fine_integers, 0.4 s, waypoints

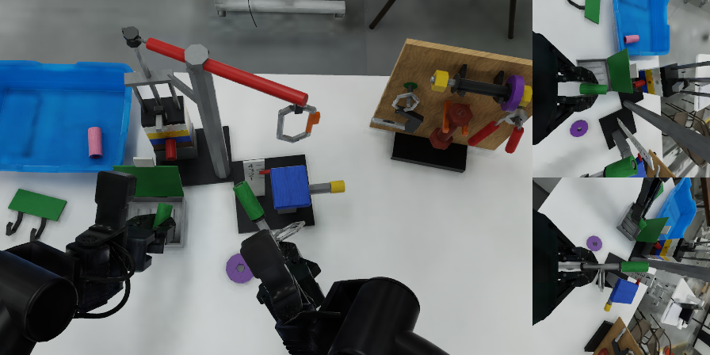R 347 -3 130, 59 12 -80, 45 -87 20, 15. L 403 210 102, 49 -20 -85, -21 -97 10, 26. Camera 171 15 1012, 33 0 -94, 1 -100 0
34686,-349,12982,28302,7931,9795,1513,40277,20961,10230,28697,-2700,7837,2620

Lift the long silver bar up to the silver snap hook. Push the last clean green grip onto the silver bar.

34230,2936,21197,29904,3924,16968,0,34309,14891,13141,23326,-5933,11116,1316
